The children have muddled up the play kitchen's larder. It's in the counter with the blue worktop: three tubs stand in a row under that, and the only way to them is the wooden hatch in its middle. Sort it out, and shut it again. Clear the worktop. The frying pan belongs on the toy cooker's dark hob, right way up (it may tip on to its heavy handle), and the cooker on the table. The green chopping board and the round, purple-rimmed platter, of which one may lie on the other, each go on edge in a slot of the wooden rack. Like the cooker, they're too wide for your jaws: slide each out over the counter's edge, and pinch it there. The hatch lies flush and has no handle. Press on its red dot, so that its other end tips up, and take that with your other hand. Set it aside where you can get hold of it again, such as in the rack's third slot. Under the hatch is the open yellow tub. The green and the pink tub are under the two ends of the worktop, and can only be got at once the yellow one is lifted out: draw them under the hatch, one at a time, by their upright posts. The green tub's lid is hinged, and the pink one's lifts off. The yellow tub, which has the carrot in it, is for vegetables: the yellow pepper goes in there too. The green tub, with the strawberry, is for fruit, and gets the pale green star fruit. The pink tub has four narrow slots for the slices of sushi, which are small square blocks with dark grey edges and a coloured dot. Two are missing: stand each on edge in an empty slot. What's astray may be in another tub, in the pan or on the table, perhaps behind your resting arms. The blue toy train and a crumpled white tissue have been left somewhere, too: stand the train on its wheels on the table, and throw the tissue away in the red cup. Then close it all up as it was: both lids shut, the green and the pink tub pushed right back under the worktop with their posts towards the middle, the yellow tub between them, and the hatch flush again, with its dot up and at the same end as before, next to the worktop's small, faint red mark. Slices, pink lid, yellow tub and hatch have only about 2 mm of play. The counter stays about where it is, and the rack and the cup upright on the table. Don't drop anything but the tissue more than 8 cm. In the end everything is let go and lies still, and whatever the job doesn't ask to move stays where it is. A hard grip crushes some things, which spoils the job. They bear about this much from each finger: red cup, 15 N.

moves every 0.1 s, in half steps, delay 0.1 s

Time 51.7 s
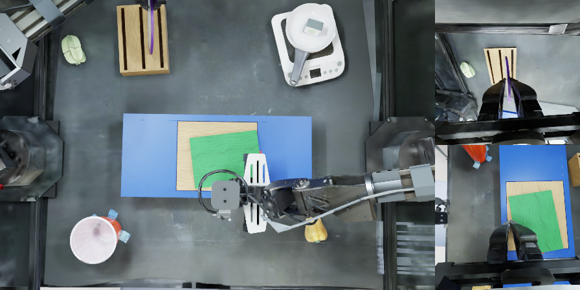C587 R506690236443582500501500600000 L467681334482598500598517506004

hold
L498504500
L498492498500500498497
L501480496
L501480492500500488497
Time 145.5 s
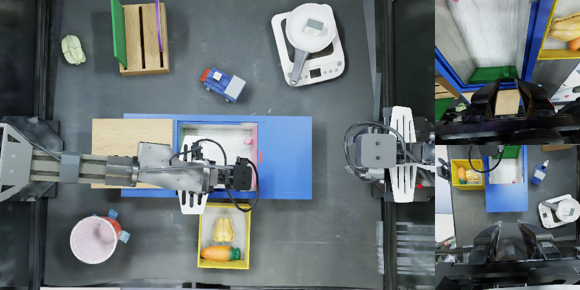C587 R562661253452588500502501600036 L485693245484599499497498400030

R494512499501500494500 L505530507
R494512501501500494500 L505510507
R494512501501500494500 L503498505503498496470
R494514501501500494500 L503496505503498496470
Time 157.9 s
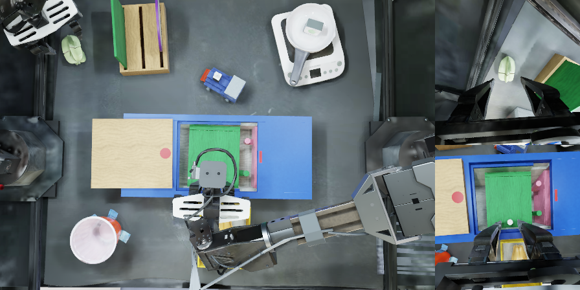C587 R500695241501587550600501497036 L415698320500600500587500549059

R506524501
R508526499
R500500500500500500500
R500500500
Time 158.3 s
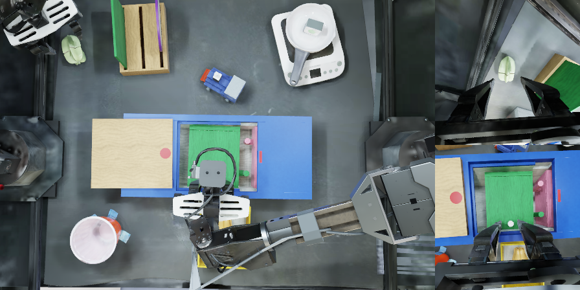C587 R499697242501586551600501497036 L415698320500600500587500549059

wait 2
R502500500
R503500496498500498500
R503500496496500497472
R503502496498500498472
R502500498498500500484
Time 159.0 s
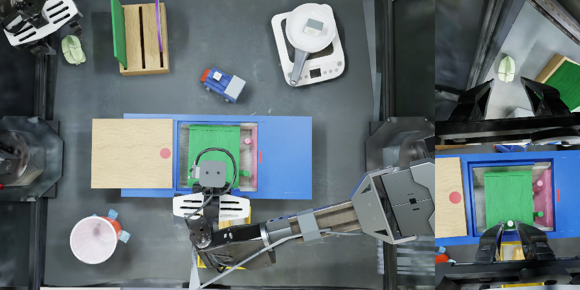C587 R500697242502586550600500496018 L415698320500600500587500549059

R500502498498500500495
R500500498498500500495
R500502500498500500495
R502478502484500499490
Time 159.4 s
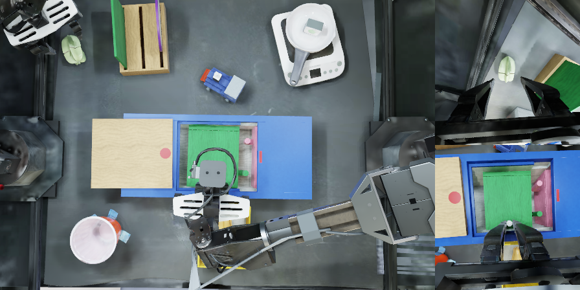C587 R500697242502586550600500496013 L415698320500600500587500549059

R503454505467500500490
R503438507457500501490
R502432513453502504490
R499434518453502504490
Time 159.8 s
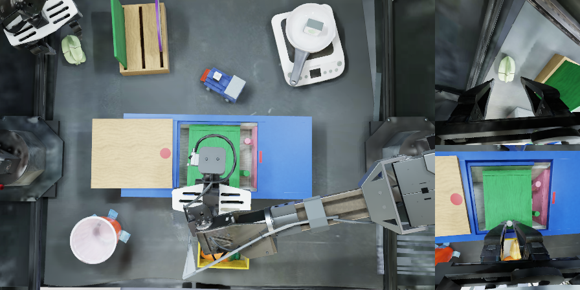C587 R500692242503594535600498497013 L415698320500600500587500549059

R498432522454502506490
R497434532454504506490
R498436536454504506490
R498438544454504506490
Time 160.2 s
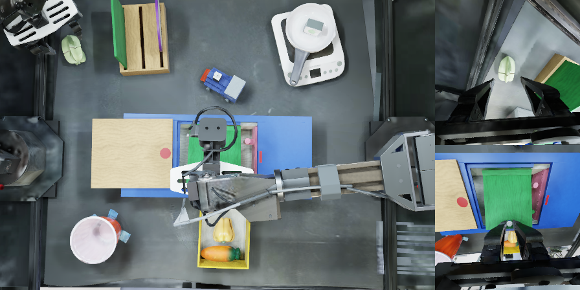C587 R500684244503600508600497498013 L415698320500600500587500549059

R499440551454504506490
R498442557456506507490
R499448563456506507490
R501454567457504505490
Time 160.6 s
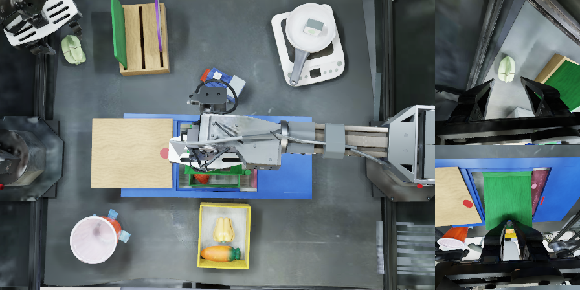C587 R500676249502598480600497498013 L415698320500600500587500549059

R498460569457506505490
R499472567457504505490
R500478569457504505490
R499484575457504505490
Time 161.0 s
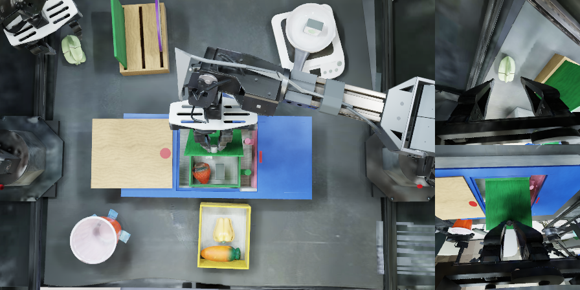C587 R501671258501589455600498499013 L415698320500600500587500549059

R499488577457506503490
R501494575459506503490
R502496571465506504490
R501498563471504505490
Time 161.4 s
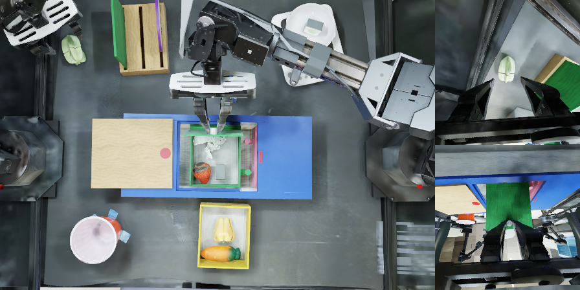C587 R500669266502575434600497499013 L415698320500600500587500549059

R503496551483504505490
R502500545487504506490
R501502541487504504490
R503502541485504504490
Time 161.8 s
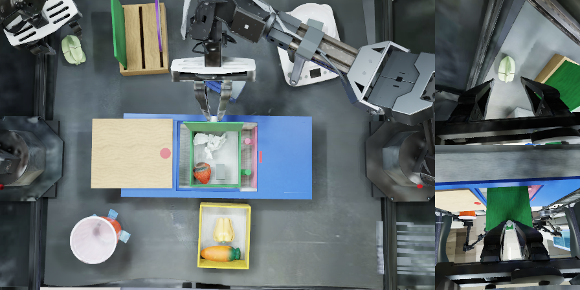C587 R500669271501567425600497499013 L415698320500600500587500549059

R503502539485504505490
R501504539487504506490
R501504539487504504490
R500504535491504505490
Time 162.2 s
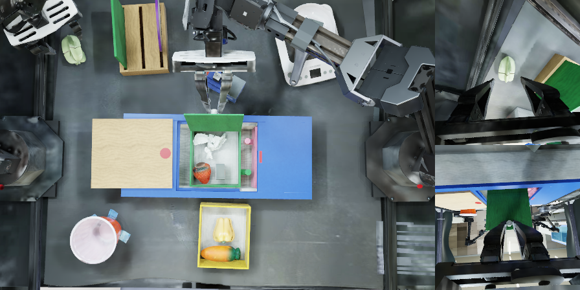C587 R501670274501560420600497499013 L415698320500600500587500549059

R501502527495504505490
R501500520497504504490
R501500518497504504490
R501500516
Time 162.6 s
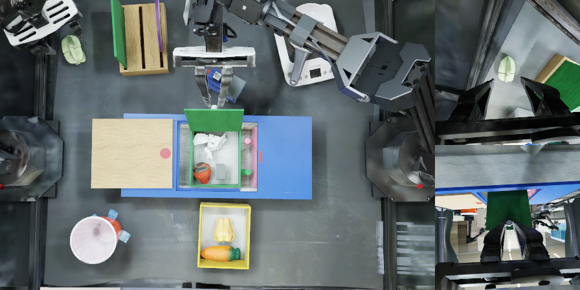C587 R501670276501558418600497499013 L415698320500600500587500549059

R501500516
R501498518499504504490
R501498516
R501500516
R501500516
R501500516
R501500516
R501500516
R501500516
R500500514
R502498514
R502498514
R502500514
R500498514
R500500514
R500498512
R500498512
R500498514
R500496510
R501498508
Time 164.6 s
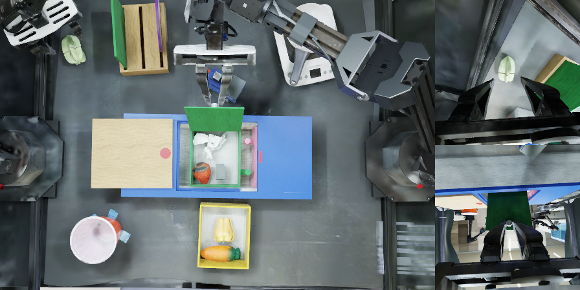C587 R501670277500557418600497498013 L415698320500600500587500549059

R501498506
R501496506
R501496504
R501496504
R501496504 L516462478500520500500
R501498504 L530422458500542500500
R501496504 L549414438502568498500
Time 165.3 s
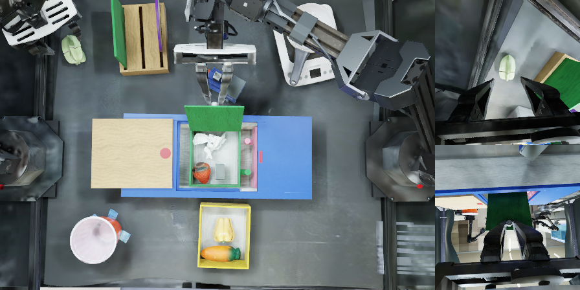C587 R501670277500557418600498498013 L415695318500600499590500544059

R501496504 L555428426502582498500
R501496504 L559446417500588498496
R501496504 L560454413500588500500
R501496506 L558462411500590500494
